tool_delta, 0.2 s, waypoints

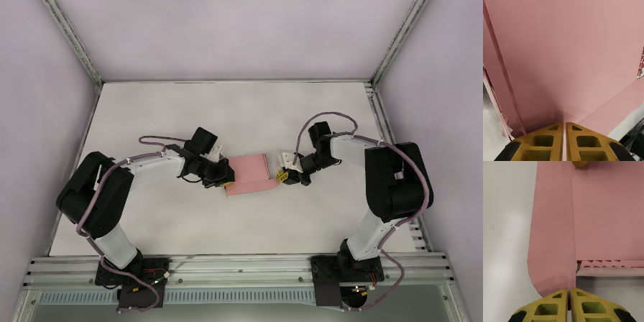R 124 799 386, -75 65 -10, -16 -3 99, 0. L -30 800 377, 64 77 3, 76 -64 4, 0. Camera 852, 0 87 49, 100 0 0

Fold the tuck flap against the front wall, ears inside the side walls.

R489499506501500503500
